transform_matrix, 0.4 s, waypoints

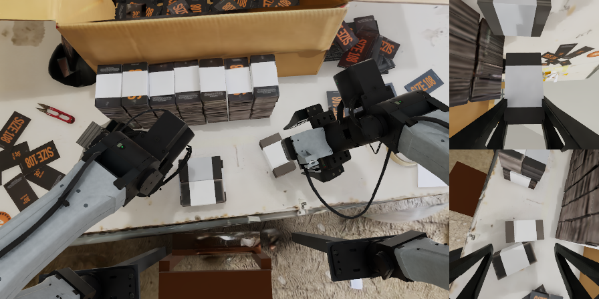R 239 -160 88, 1 52 -86, 95 26 16, 97. L 284 233 151, 53 61 -59, -76 65 -2, 46. Camera 115 10 707, 22 -2 -97, -11 -99 0
right matrix: -0.308 0.951 0.005 0.239 0.815 0.261 0.517 -0.160 0.490 0.163 -0.856 0.088; gripper: 0.097
left matrix: -0.368 -0.764 0.530 0.284 -0.461 0.645 0.609 0.233 -0.807 -0.020 -0.590 0.151; gripper: 0.046

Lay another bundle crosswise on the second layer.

right matrix: -0.307 0.952 0.005 0.241 0.816 0.261 0.516 -0.158 0.490 0.163 -0.856 0.083; gripper: 0.098
left matrix: -0.023 -0.843 0.537 0.242 -0.785 0.348 0.513 0.213 -0.620 -0.410 -0.670 0.165; gripper: 0.033
